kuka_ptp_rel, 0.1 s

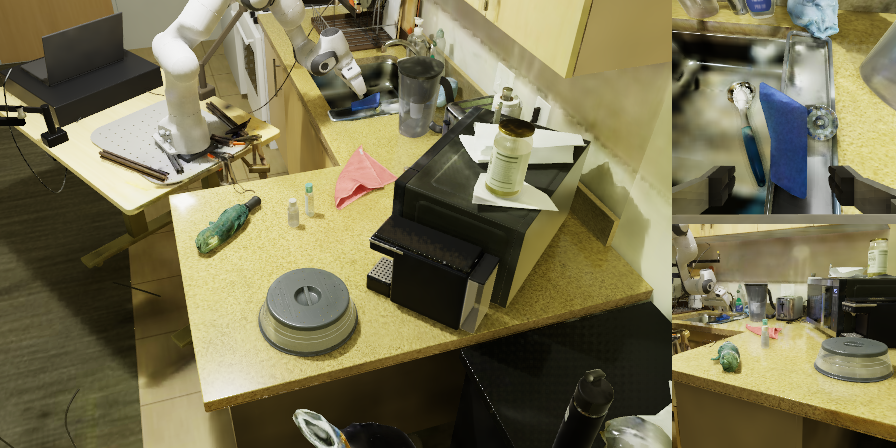R joints 70 42 -1 -111 -2 176 50, 243 637 85, 15 36 -92, 92 -40 0, 73. Camera 1673 -1083 1240, -51 58 -64, 75 67 0

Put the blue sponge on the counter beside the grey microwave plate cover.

PTP_REL {A1 -0.62, A2 -0.04, A3 0.36, A4 -0.14, A5 -0.01, A6 0.32, A7 -0.31}
GRIP(73.8)
